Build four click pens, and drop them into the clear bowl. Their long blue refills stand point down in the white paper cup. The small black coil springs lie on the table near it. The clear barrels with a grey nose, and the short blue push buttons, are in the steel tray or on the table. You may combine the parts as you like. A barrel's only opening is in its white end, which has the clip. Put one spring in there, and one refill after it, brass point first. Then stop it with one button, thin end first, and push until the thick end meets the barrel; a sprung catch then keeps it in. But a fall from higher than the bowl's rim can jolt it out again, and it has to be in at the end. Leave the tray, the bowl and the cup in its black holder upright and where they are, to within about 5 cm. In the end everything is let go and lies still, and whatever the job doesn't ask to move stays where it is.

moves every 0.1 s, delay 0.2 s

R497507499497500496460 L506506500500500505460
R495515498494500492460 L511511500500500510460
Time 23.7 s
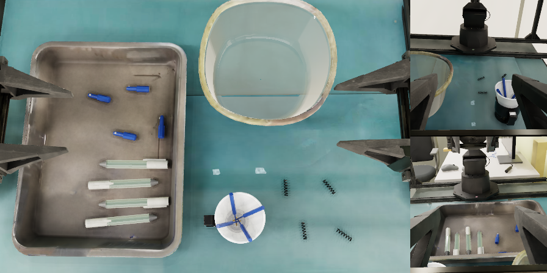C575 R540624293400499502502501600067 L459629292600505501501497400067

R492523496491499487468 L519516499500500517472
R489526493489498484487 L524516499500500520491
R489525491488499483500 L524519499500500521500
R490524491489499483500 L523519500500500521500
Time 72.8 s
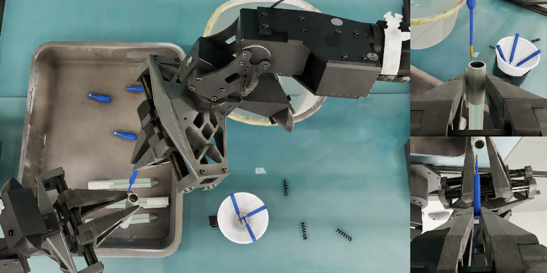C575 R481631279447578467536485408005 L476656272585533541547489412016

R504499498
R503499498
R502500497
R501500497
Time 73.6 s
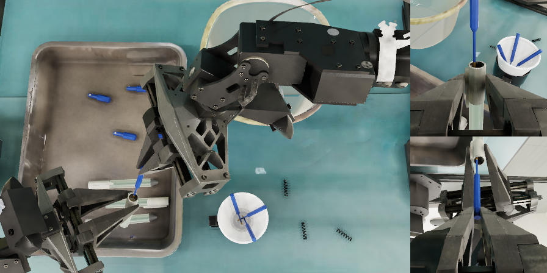C575 R481634278447578467535484408005 L476656272585533541547489412016

R499504496
R499504496
R499507496
R498508496
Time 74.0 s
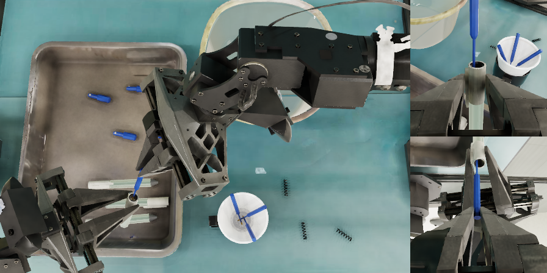C575 R481636278446577467535485408005 L476656272585533541547489412016

R498508496
R498508496
R498509495
R499507496
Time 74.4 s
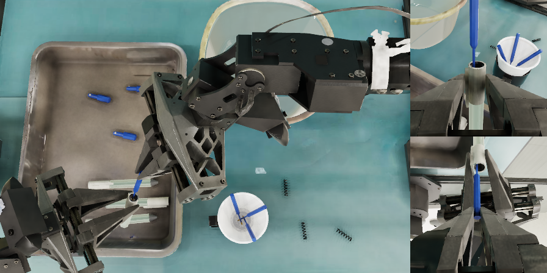C575 R480638277446577467535485408005 L476656272585533541547489412016

R499507496
R498508495
R498508496
R498509496
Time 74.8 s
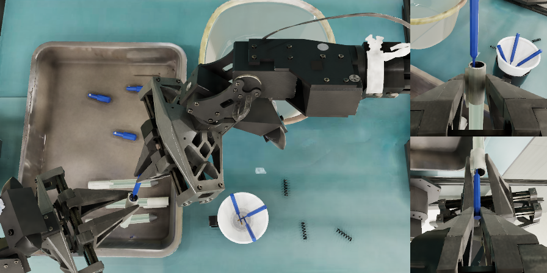C575 R480640277446577467535485408005 L476656272585533541547489412016

R498509496
R499508496
R499509497
R498509497
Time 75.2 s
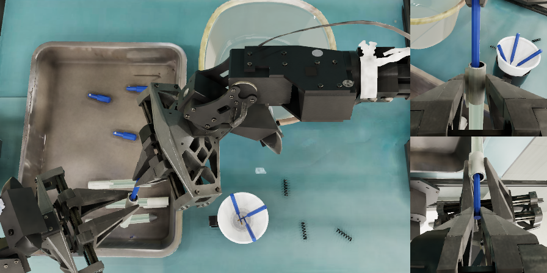C575 R479642276446577467535485408005 L476656272585533541547489412016

R499509497
R499509498
R499509498
R499509497
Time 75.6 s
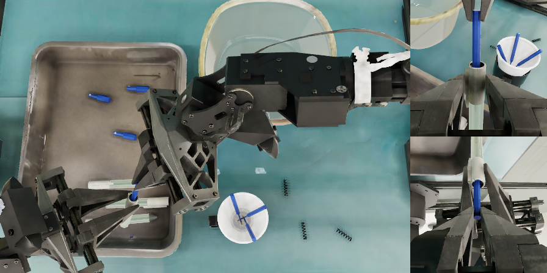C575 R478645275446577467535485408005 L476656272585533541547489412016

R499509497
R499510498
R499509498
R499509497
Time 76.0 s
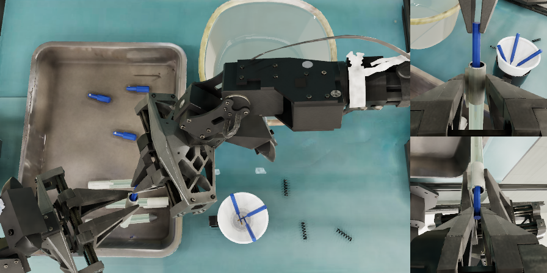C575 R477647274446577467535485408005 L476656272585533541547489412016

R499510497
R499508498
R500505499
R501504499
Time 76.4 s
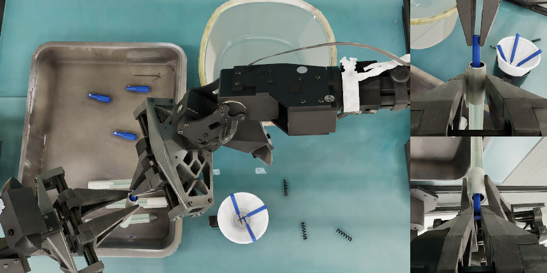C575 R477649274446577467535485408005 L476656272585533541547489412016

R501502500
R501502500
R501502500
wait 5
R501500500500500499523
R501500500500500499523
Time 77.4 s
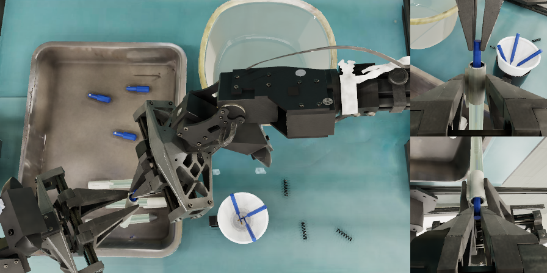C575 R477649274446577467536486408005 L476656272585533541547489412016

R500499500499500500517
R498497499
R498497499
R498497501
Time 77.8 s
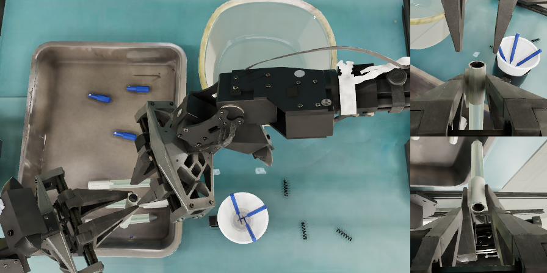C575 R478650273447578467536485408027 L476656272585533541547489412016

R498497500
R500489504
R503482508500500500500
R500489521501503497500
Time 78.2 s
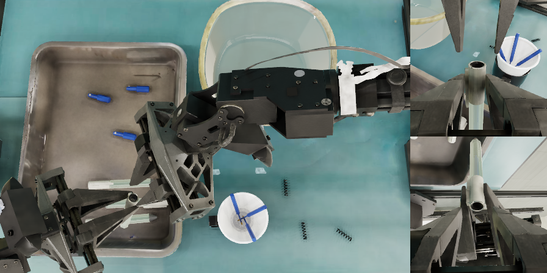C575 R478650274448578466536484408027 L476656272585533541547489412016

R496496532502505495500
R493505538503507494500
R492515538503507493500
R492518535503507493500
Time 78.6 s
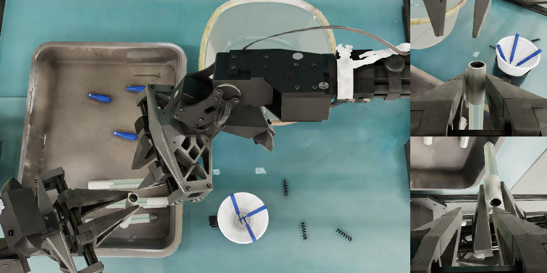C575 R477651283451582470531484406027 L476656272585533541547489412016

R492520534503506492500
R493513525502505495500
R493513526502505495500
R492515529503505495500
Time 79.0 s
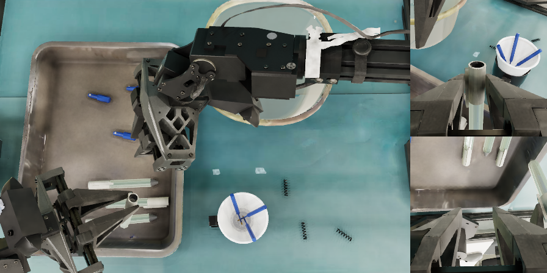C575 R475658294457587476522484404027 L476656272585533541547489412016

R491518533503505494500
R493513527503505495500
R493513528503505495500
R492514529504505495500
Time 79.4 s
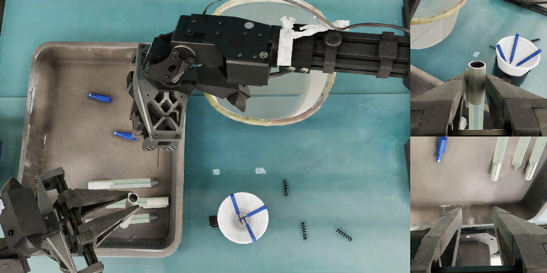C575 R473666304463591481515486402027 L476656272585533541547489412016

R492518533504505494500
R494512527503504496500
R493511528504504496500
R492513530504505495500
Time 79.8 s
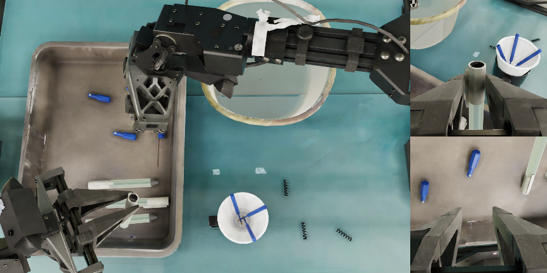C575 R471673313468594486510488401027 L476656272585533541547489412016

R492516533505505494500
R494511527504504496500
R495511525504504497500
R495512521504504497500
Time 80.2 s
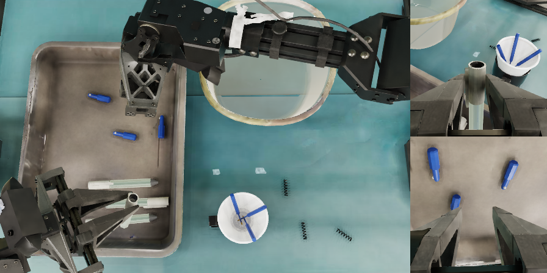C575 R469681323475596491504492400027 L476656272585533541547489412016

R495512519505504496500
R496510516504503497500
R496505513503502498500
R496501512503502499500
